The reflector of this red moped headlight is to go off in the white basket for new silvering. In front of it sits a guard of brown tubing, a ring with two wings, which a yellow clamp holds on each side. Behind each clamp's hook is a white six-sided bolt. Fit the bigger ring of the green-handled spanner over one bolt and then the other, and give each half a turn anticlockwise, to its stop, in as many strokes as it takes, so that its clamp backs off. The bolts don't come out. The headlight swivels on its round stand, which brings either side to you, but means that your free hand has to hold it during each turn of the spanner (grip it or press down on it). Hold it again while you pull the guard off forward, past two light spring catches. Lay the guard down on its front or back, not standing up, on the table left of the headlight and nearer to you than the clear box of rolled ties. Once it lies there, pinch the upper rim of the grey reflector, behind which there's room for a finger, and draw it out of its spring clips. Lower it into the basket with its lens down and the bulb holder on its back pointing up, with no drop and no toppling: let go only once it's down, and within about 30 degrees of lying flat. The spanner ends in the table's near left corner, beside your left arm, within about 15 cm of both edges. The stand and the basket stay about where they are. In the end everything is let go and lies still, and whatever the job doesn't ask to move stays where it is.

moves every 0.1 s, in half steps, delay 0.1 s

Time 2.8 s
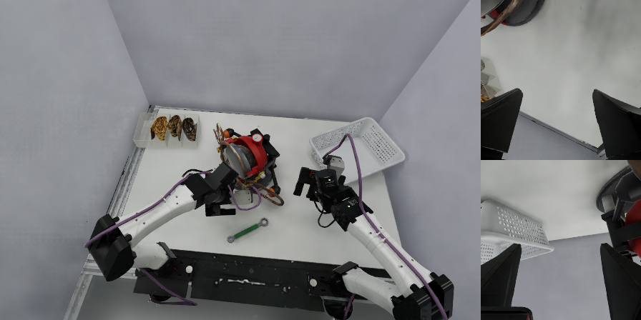C558 R563705352503558581402487512091 L485713342525589537504538407092

L537502494505558525500
L538502490505558525500
L537504489505558525500
L538502487505558525500
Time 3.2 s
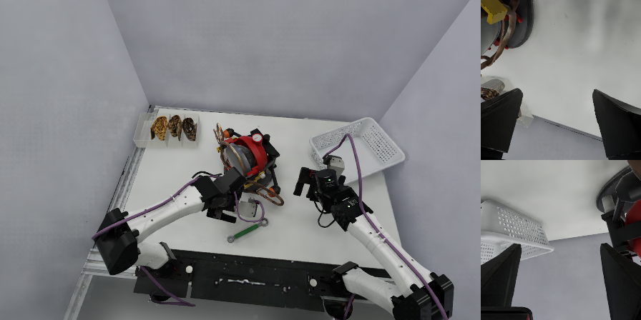C558 R563705352503558581402487512091 L490716339524592531472537411092

L538504486505558525500
L538504483504558524500
L538504483504558522500
L537506480504558522500
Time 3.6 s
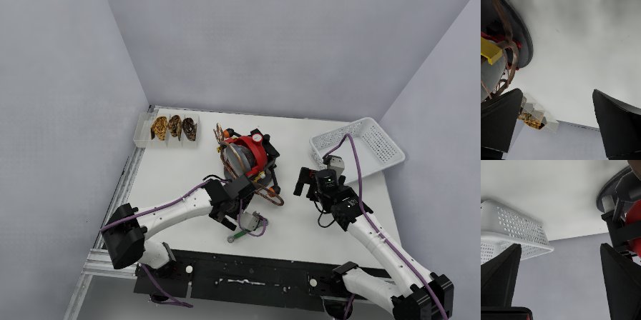C558 R563705352503558581402487512091 L494718336522594526449534421092

L537506480504558522500
L538508477504560524500
L538508477504560524500
L538508474504560524500
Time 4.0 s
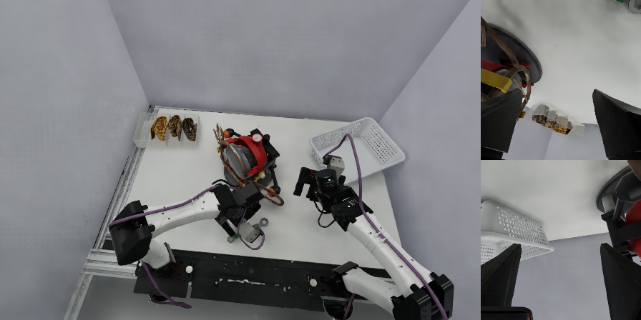C558 R563705352503558581402487512091 L498720333519596522427528438092

L536508473503560521500
L535510471503560521500
L533510470503560521500
L535512466502560523500
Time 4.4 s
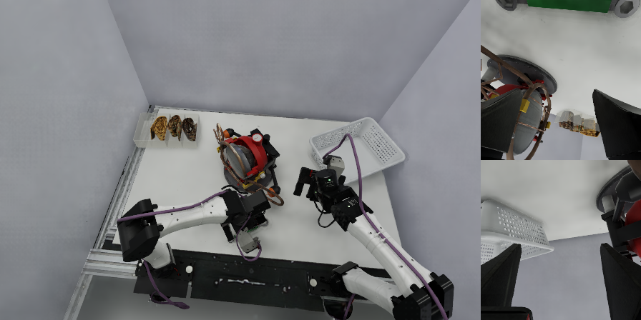C558 R563705352503558581402487512091 L503723328515597518411521461092

L533512465502560523500
L530512466503556521500
L524510470503552521500
L520506474502544519500
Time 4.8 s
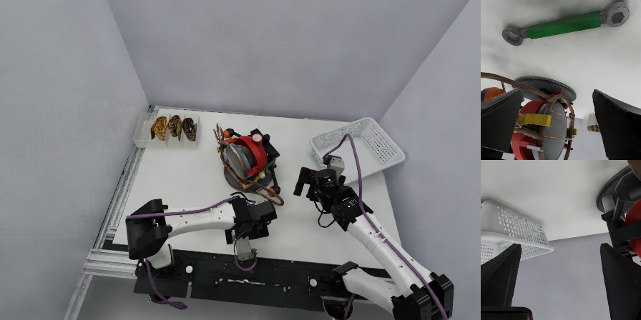C558 R563705352503558581402487512091 L507726324511598515402514485092

L513502482502532514500
L510500485501526512500
L507500486501524512500
L507502481501524512500
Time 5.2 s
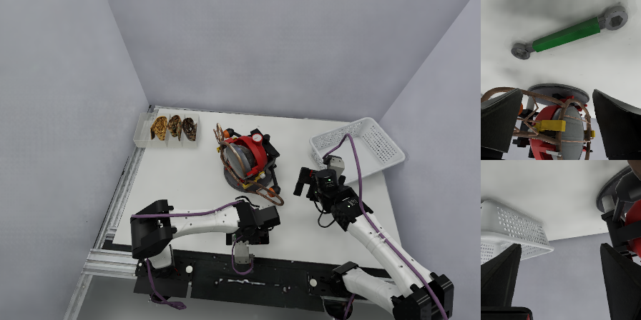C558 R563705352503558581402487512091 L509727322509599514401510498092

L509504482500526513500
L507504481500526513500
L506502483501522512500
L504500488502516510500
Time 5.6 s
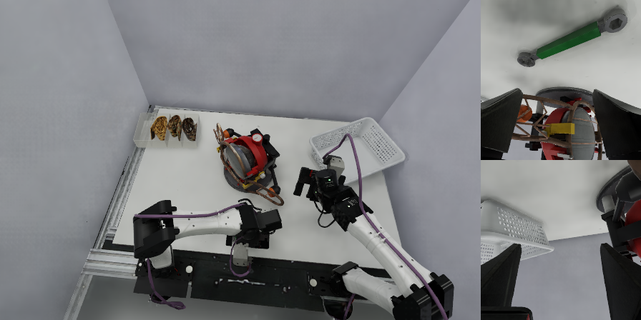C558 R563705352503558581402487512091 L510728320507599513400506507092

L502498492501512507500
L498498495501508507500
L497496496501506507500
L497496496501506507500
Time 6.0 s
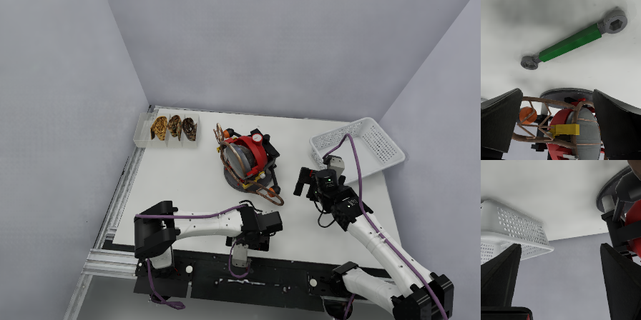C558 R563705352503558581402487512091 L510728319507599513401506510092

L497498496501506507500
L497498496499504506500
L497498496
hold
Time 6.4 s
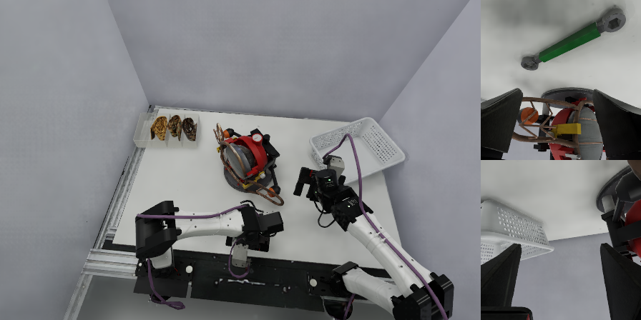C558 R563705352503558581402487512091 L510728319505599513401503512092

hold
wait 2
L498526499
L498550499501502498500
L494552499
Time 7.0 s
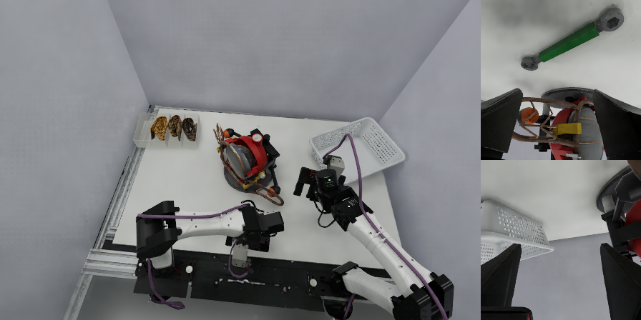C558 R563705352503558581402487512091 L510729319505599513401503512092

L494560499
L500552500
L504552502
L502540501
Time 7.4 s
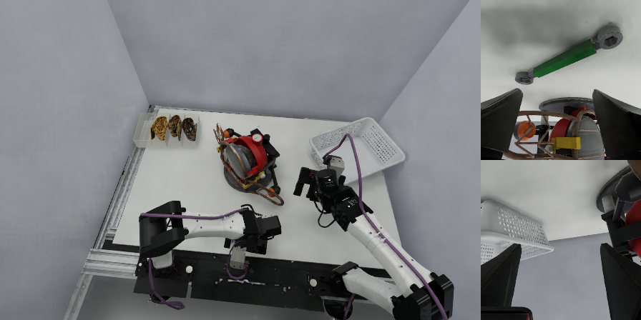C558 R563705352503558581402487512091 L509736319503599513401501513092

L504536502
L504530502
L500532500
L497528501
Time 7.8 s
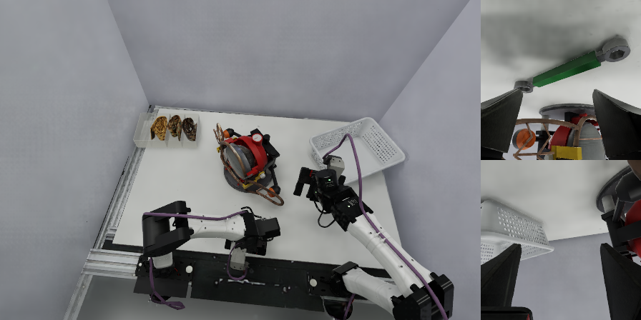C558 R563705352503558581402487512091 L509740319504599513401502513092

L497526501
L497526501
L496528500
L496530500
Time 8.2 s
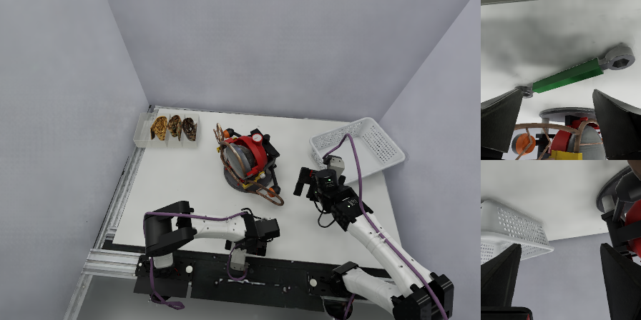C558 R563705352503558581402487512091 L509743319504599513401503513092

L496524500
L497518501
L496512500
L496512500
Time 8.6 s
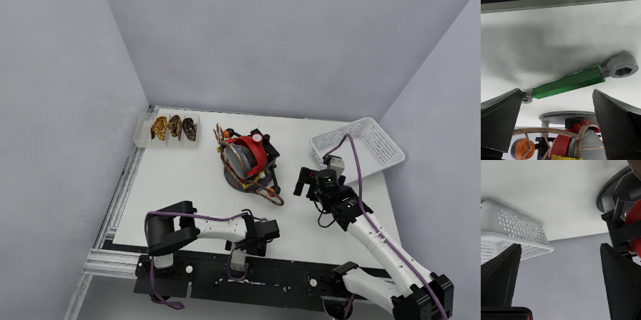C558 R563705352503558581402487512091 L510744319505599513401503513092

L494512499
L494512499
L494510499
L496506500
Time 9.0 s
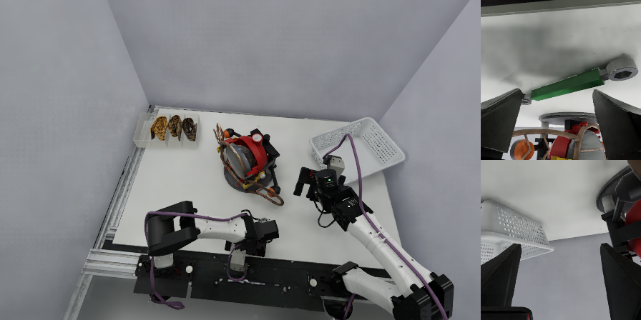C558 R563705352503558581402487512091 L509745319505599513401503513092

hold
hold
hold
hold
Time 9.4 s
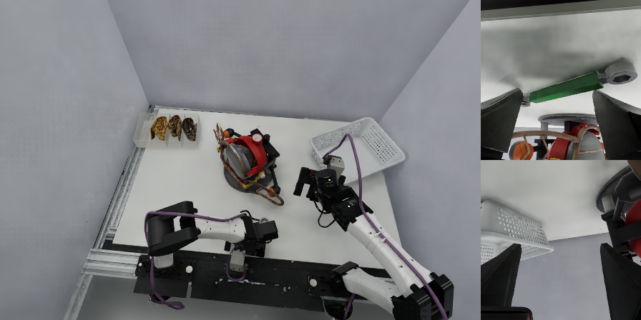C558 R563705352503558581402487512091 L509746319505599513401503513092

L500500500500500500463
L500500500500500500463
L500500500500500500460
L500500500500500500482
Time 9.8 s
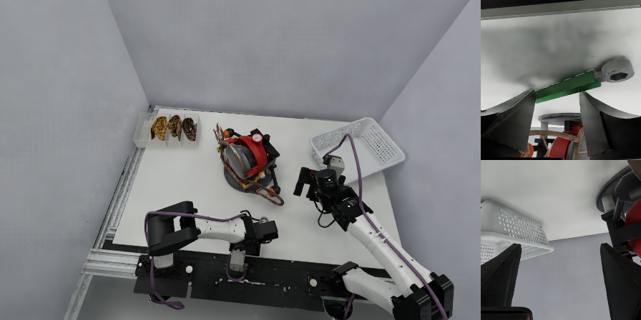C558 R563705352503558581402487512091 L509746319505599514401503513052

L500500500500500500487
hold
hold
hold
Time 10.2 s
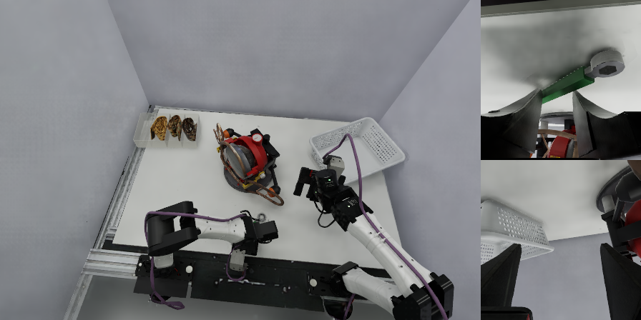C558 R563705352503558581402487512091 L509745319505599515401503514040

hold
L499500497497500501485
L499500497497500501485
L499500497497500501488
hold
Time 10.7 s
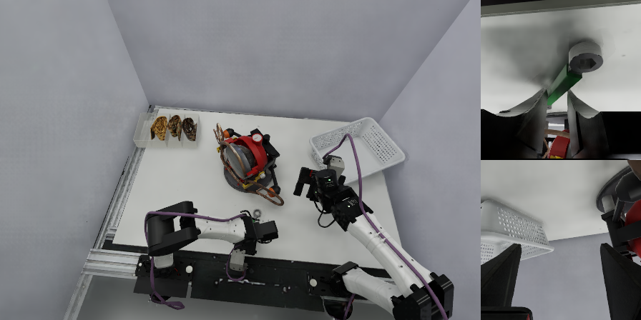C558 R563705352503558581402487512091 L509745319505599515401503514025

hold
hold
hold
L498500499500500500476
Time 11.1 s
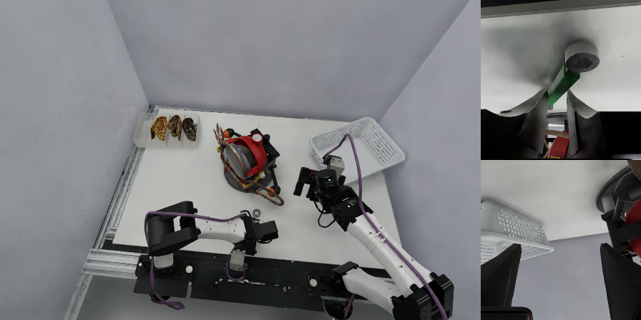C558 R563705352503558581402487512091 L509746319505599514401503514021

L500500500500500500476
L499500502500498500483
L501500503500500500486
L501500503500500500486
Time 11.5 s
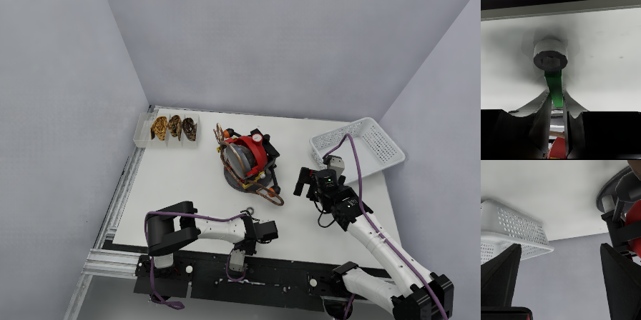C558 R563705352503558581402487512091 L509746319505599514401503514015

L501500503500500500486
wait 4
L502476492
L501452485
L502430479
L505410476
L505398476504498493490
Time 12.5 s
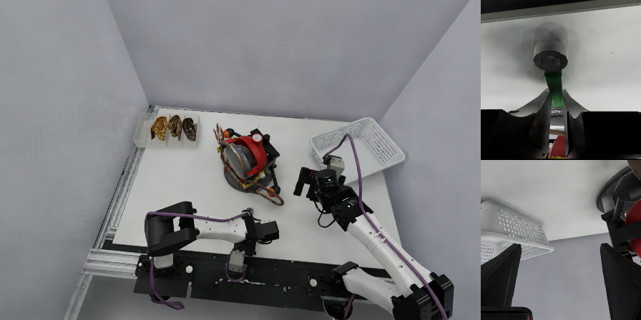C558 R563705352503558581402487512091 L508741316502599512401500515015

L503394477504496493490
L496422485503494495490
L491448491504494497490
L490470497504494497490
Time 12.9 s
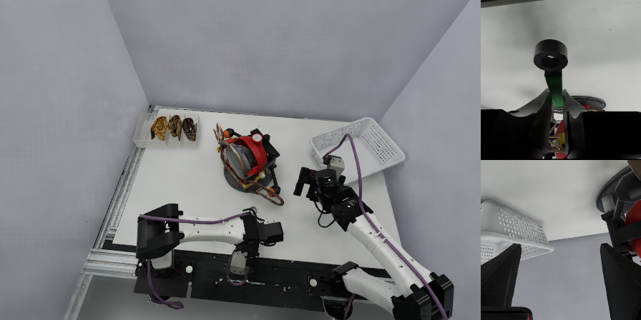C558 R563705352503558581402487512091 L510731314504599512401502516015

L494476499504496496490
L502474501504496493490
L504474500504498491490
L506476501504498491490
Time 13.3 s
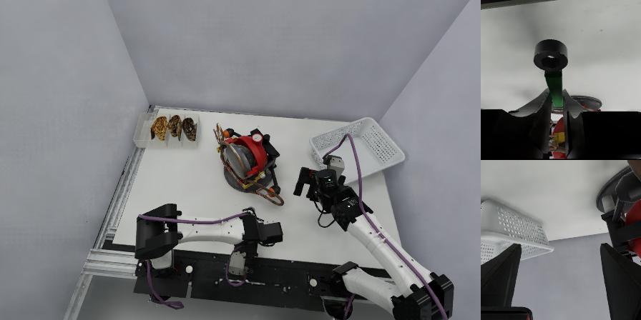C558 R563705352503558581402487512091 L508730313502599512401501514015

L506482501504498493490
L504490502
L503498504
L503500504
